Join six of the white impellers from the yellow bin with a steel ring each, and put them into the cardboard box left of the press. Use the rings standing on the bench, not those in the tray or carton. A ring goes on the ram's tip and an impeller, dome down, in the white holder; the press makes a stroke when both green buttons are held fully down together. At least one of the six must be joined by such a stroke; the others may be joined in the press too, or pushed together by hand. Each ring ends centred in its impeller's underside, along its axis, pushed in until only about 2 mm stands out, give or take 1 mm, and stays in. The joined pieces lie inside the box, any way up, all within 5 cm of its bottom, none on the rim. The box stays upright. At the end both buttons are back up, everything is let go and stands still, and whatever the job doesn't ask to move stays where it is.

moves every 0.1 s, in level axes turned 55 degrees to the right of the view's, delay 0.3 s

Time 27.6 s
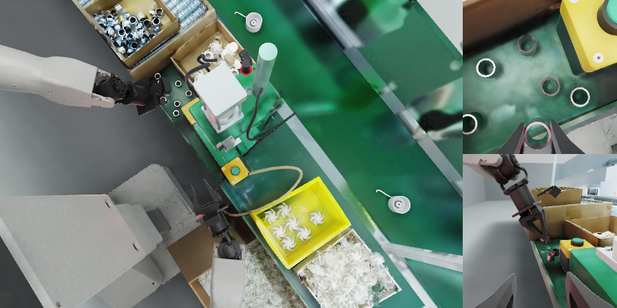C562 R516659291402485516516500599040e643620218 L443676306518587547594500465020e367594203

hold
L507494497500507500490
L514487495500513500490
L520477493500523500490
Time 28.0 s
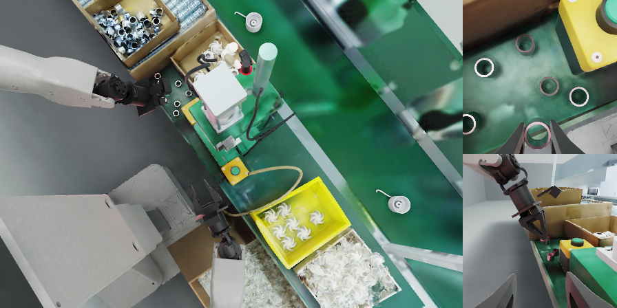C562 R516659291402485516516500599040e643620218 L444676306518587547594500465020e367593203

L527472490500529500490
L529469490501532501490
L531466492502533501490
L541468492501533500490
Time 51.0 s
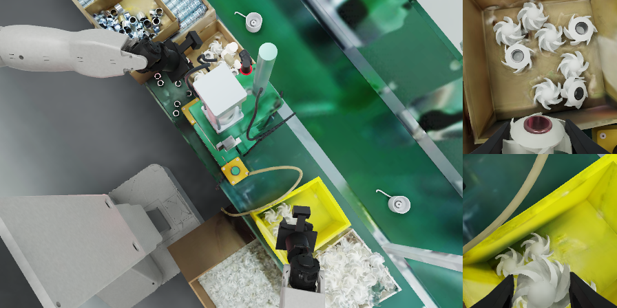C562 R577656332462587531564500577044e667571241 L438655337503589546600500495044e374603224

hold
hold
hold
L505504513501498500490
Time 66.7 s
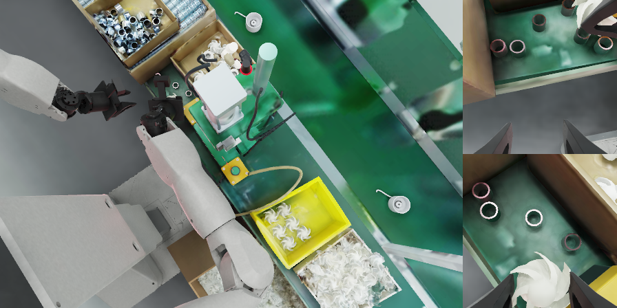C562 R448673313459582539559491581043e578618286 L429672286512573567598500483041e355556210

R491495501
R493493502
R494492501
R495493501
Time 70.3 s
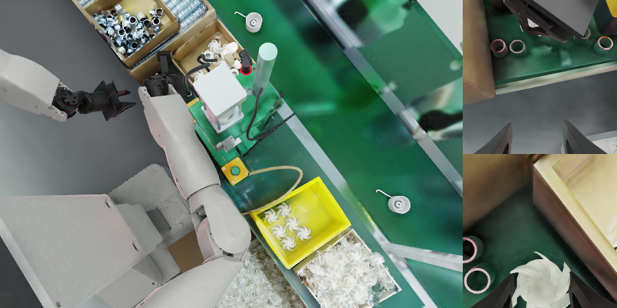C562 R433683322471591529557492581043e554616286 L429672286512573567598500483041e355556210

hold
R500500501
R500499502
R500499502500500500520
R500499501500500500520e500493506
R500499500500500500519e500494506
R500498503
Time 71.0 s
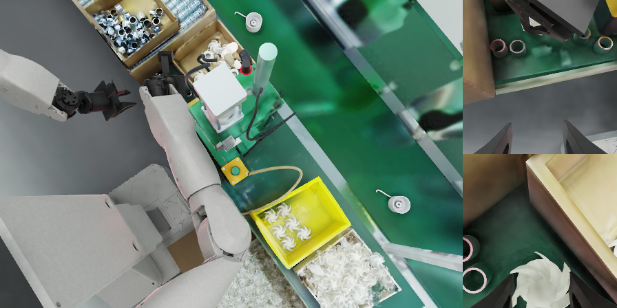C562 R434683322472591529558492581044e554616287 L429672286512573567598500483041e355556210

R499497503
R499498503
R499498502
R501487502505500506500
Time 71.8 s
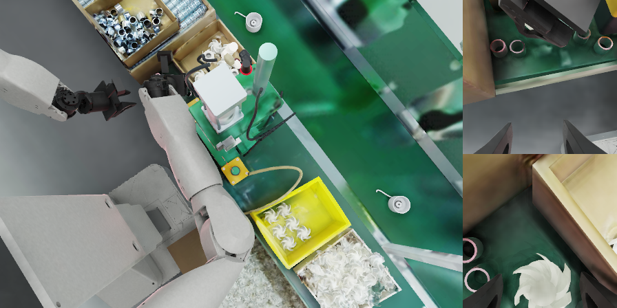C562 R433680322467589532558492581062e558615288 L429672286512573567598500483041e355556210

R553485466498495502500
R559485462496495500500 L501498514499497500522
R561485460495494499500e565488496 L503497528497494500522
R562484460495494500500e566484494 L507492548495489500513
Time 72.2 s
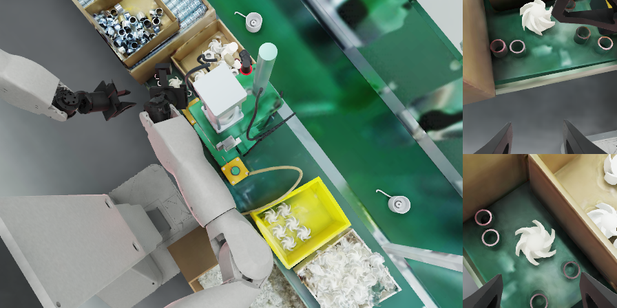C562 R445669316457583536556494583062e576615289 L429672286512573567598500483041e355557210

R564483462496494500500e567481491 L511490560493487500500
R569484472497495500500e572477487 L513491560493485499500
R575486478497494500500e576471483 L515493557494485499500
R582491488498494499500e581465477 L514501540496486499500
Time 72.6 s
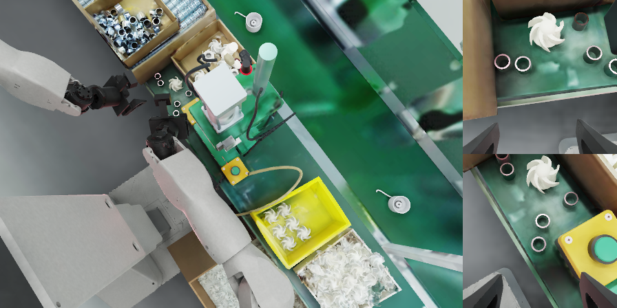C562 R465663303454584529550498586062e598611287 L430671296504579561600500493062e357564211

R588491497499495499500e584459471 L513507528497486498500e521551511
R590492501499495499500e584456465 L510509513498489498500
R593492502499495499500e584454457 L506512501498492498500
R584492502499495499500e574459457 L502509499498495499500
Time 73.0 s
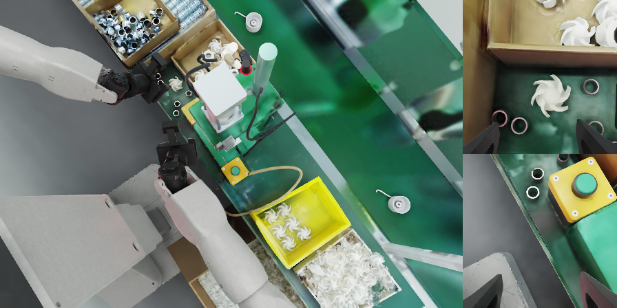C562 R485659298452584525546500589062e619604282 L432669315492583556599501514062e362583216

R576492502499496499500e565463457 L499506501499496501500
R562495500499497499500e551472462 L501503502
R548497498499498499500e538480467 L503502501
R531499497e523490477
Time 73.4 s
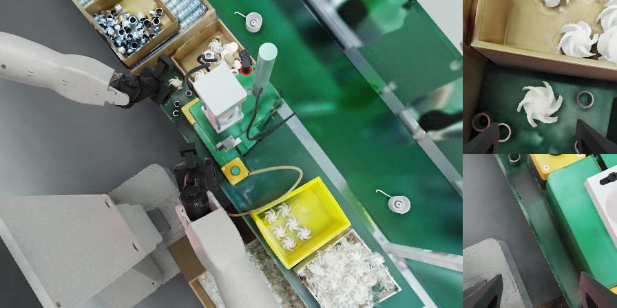C562 R504657299450584523541500591062e637594274 L435672317488584553597499524062e367593218

R515501497 L498499502
R501502491 L498499502
R498501492
R499502494
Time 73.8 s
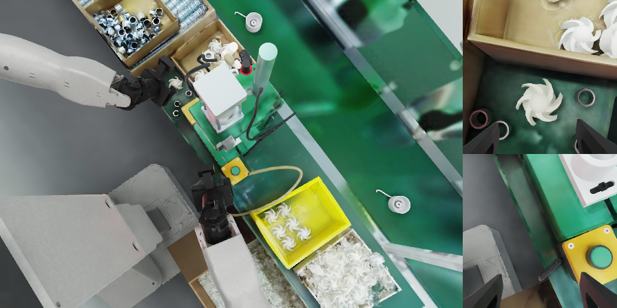C562 R520655301451584523540498591062e650587264 L435673317487584552597499525062e367594218

R499502494
R499502494
R499502494
R500502495
R500501497
hold
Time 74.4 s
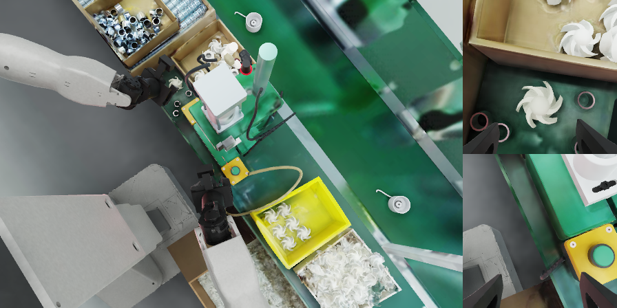C562 R520655300451584523540499592062e650587264 L435673317487584553597499525062e367594218

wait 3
R514500504498498499492 L500510506502500500500
R528500508497496498492 L499520512504500501500
R552498518497496497500 L499525512504500500500
R567495528498496496500e531469468 L503523509503500499500
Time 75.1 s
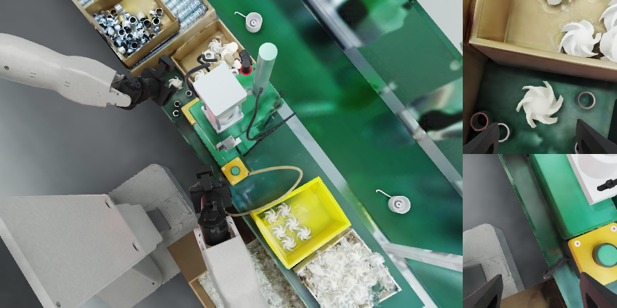C562 R520656298450584520538501592060e651586263 L435673318486584553597500525062e368595218

R573496534497495496500e528472467 L501517506
R573502535495495495500 L501514503
R568508539494495495500 L502509502
R560502551497495497500 L503505503
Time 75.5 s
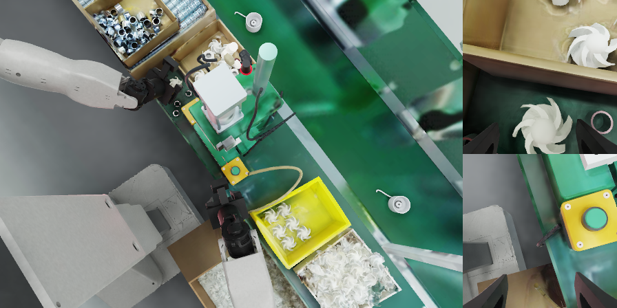C562 R537654302451587509528507596054e659577257 L433682322485581557597500526062e371599218

R556501558498494497500e498499504 L502502502500501500460
R555504554496494497500e495505508 L502500502500501500460
R553512545494494497500 L502500501500501499460
R553516540494494496500 L502500500500501499460
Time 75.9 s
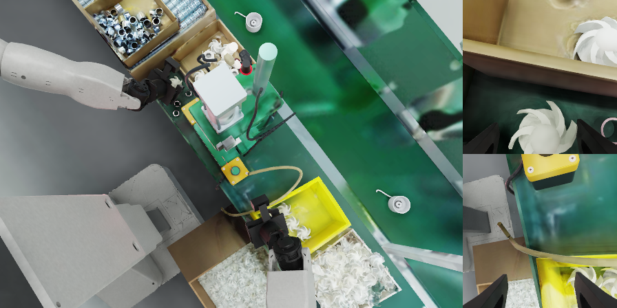C562 R563657316455589496520514597054e663570252 L433685323484581557596500526056e372602218

R538512533497495498500 L501500500500500500460
R525508531499497499500e490511512
R511516517e491517507 L500503499497500497490
R500526504 L498507498493501494490
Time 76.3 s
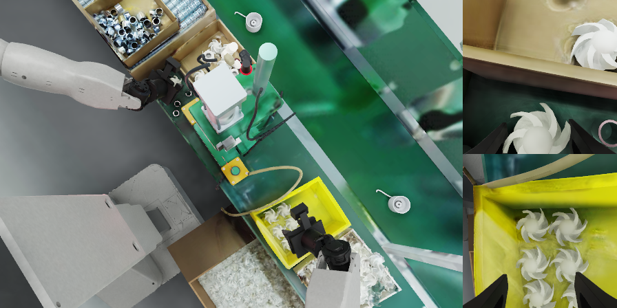C562 R584662331460590484511523597054e661572256 L433685323485581557597500526049e372602219

R498529493 L498513494493500496490
R497518498 L499516491495500499490
R499508504 L501515491494500499490
R499504506 L500514492493500499490
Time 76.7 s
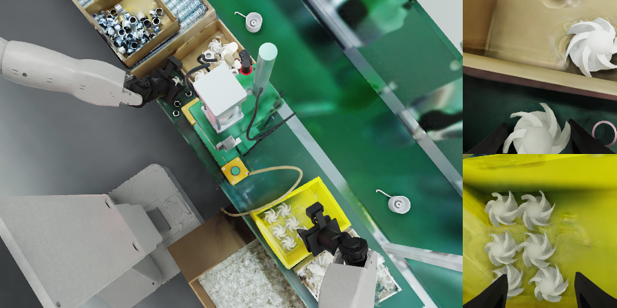C562 R588667337461590482510523597054e658576260 L434685324490584554597496525049e372602219

R500502504 L500513492494500499490
R500500504 L500513490495500500490
R501499503 L499513489495500500490
R501499503 L500513489496500500490
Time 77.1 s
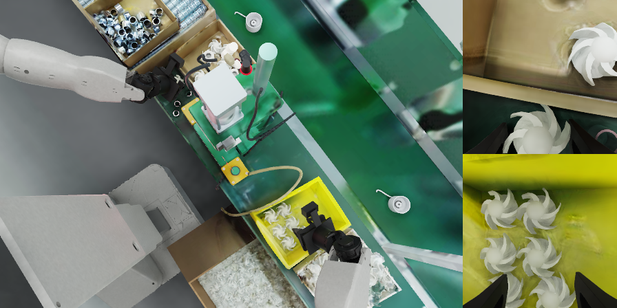C562 R587671337461590481509524597054e656578260 L434685325491585552597495525049e372602220

R501499503 L500513489496499500490
R501499503 L500513489496499500490
R500500502 L500513489496500500490
L500513489497500500490
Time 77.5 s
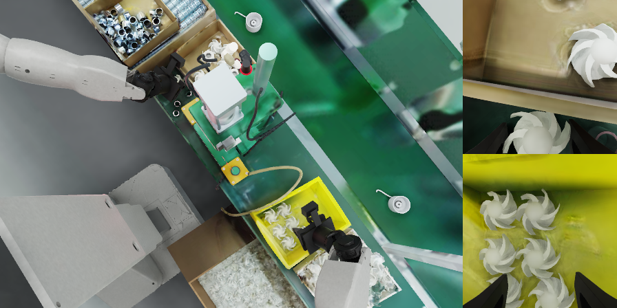C562 R587671337461590482509524597054e656578261 L434685325491586551597495525049e372602221

L500513488496500500490
L499513488496500500490
L499513488496500500490
L499513488496500500490
L499513488496500500490
L498504491496500500490
L497495494496500500490
L505498492502500501490
L512502492509500503490
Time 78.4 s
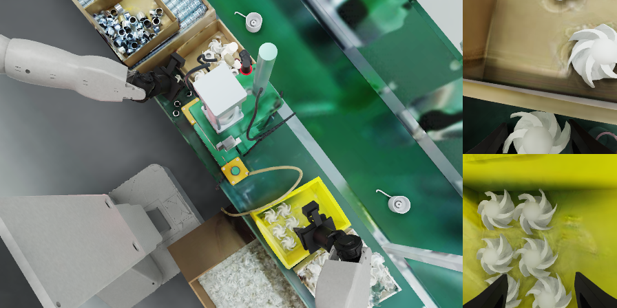C562 R587671338461590482509523597054e656578261 L434685325491586551597496525049e372602220

L510509491507500503490
L508513490
L504512493
L500515491
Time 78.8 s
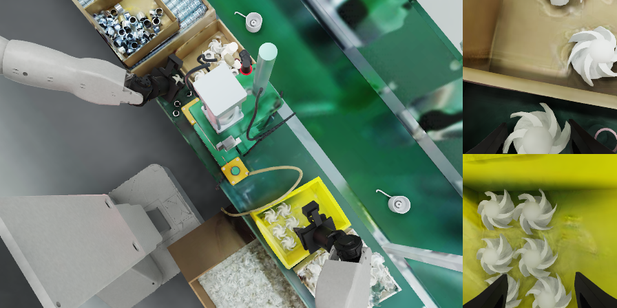C562 R587671338461590482509523597054e656578261 L434685324488582556597497525049e372602220

L500514490
L500513489
L500513489497500500490
L500513489497500500490
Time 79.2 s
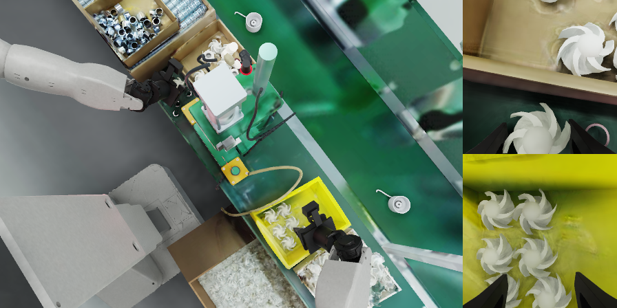C562 R587671338461590482509523597054e656578261 L436685325488580559597497525049e373603219

L500514488497500500490
L500513488496500500490
L500513488496500500490
L500513488496500500490
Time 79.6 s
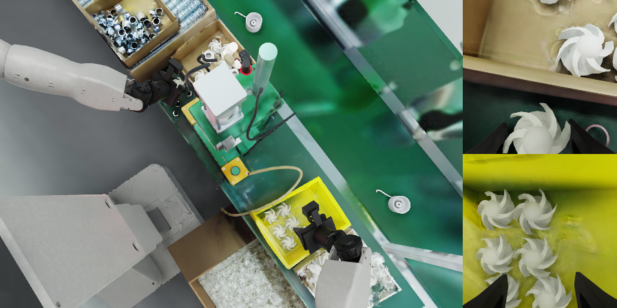C562 R587671338461590482509523597054e656578261 L436685325488580559597496525049e373603219

L500513488496500500490
L500513488496500500490
L500513488496500500490
L500513488496500500490
L500513488496500500490
L499503492496500500490
L498493497496500500490
L499495497496500499490
L498498499497500499490
L499505497
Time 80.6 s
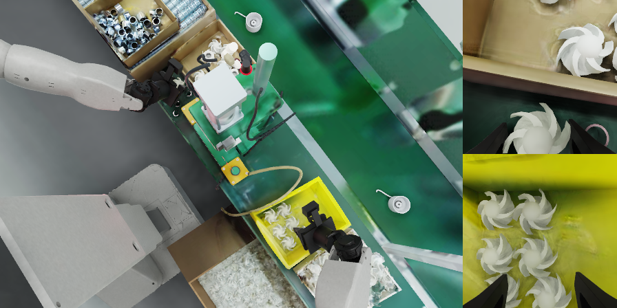C562 R587671338461590482509523597054e656578261 L436685324488581558597496525049e373603219

L502511494
L502512494
L500513493
L499512492497500496490
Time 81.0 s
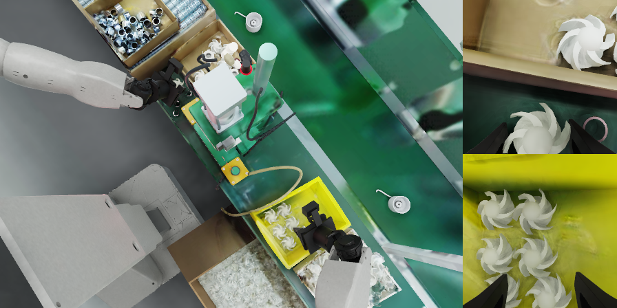C562 R587671338461590482509523597054e656578261 L436685323489583555597496525049e373602219

L497511491495500493490
L497510489497500496490
L499511487501500502490
L500510488503499504490
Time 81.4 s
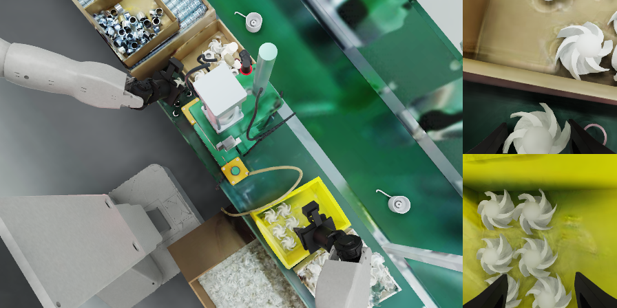C562 R587671338461590482509523597054e656578261 L437685325492582557597493525049e373603219

L503511487502499503490
L503510489498500503490
L503510490495500505490
L503510490494500506490
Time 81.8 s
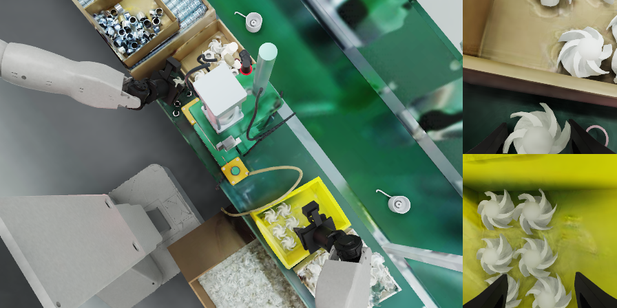C562 R587671338461590482509523597054e656578261 L436685325491578561597492525049e372602218

L502510491494500505490
L501510491493501501490
L500510492491500498490
L498509492491500498490
